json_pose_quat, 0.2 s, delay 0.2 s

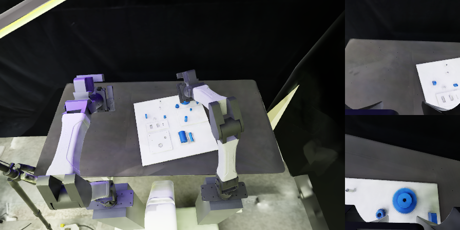R 480 -132 63, 63 13 -76, 20 -98 0, 52. L 337 248 234, 75 -1 -66, -1 -100 0, 73. Camera -196 -26 926, 56 -2 -83, -6 -100 -2
{"right": {"position": [0.480, -0.132, 0.063], "rotation": [0.035, -0.934, -0.096, -0.341], "gripper": 0.052}, "left": {"position": [0.337, 0.248, 0.234], "rotation": [0.003, 0.912, -0.003, 0.411], "gripper": 0.073}}

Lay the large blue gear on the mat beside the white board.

{"right": {"position": [0.505, -0.129, 0.062], "rotation": [0.040, -0.927, -0.109, -0.358]}, "left": {"position": [0.337, 0.248, 0.233]}}
